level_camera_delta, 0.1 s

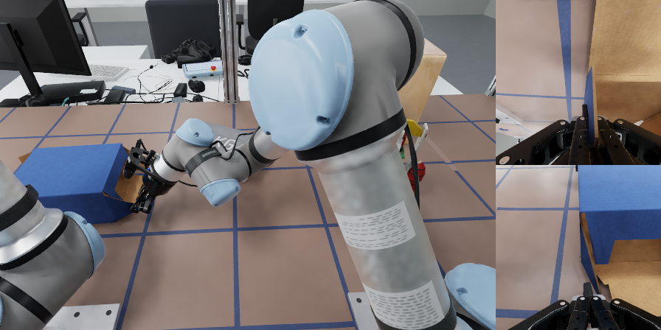R -308 599 518, -63 77 -5, -8 -1 100, 0. L -616 579 481, 69 72 4, -10 4 99, 4. Camera 644, 0 65 76, 100 1 0

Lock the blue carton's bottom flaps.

R467501528500500500501 L500500500500500500496
